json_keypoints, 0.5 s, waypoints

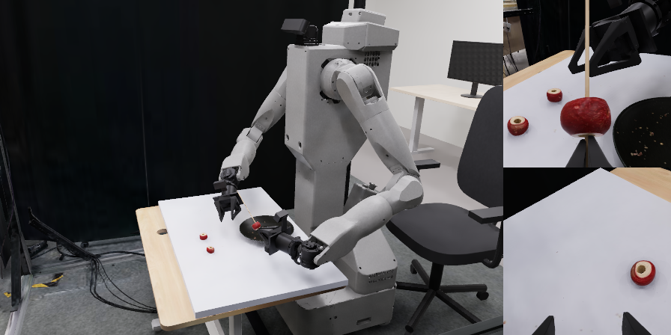R 494 197 91, 34 87 -36, 85 -45 -29, 40. L 419 349 99, 42 -91 0, -91 -42 -1, 1. Camera 872 1497 780, -32 -88 -34, -94 34 0
{"right": {"points": [453.1, 93.0, 134.9, 468.4, 210.7, 99.9, 519.4, 183.4, 82.7]}, "left": {"points": [368.6, 458.3, 99.4, 409.2, 344.8, 98.8, 428.6, 353.8, 99.0]}}

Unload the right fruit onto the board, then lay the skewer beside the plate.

{"right": {"points": [399.8, 120.9, 126.7, 415.3, 243.5, 117.6, 463.9, 219.9, 88.9]}, "left": {"points": [368.6, 458.2, 99.4, 409.8, 345.1, 98.8, 427.9, 353.5, 99.0]}}
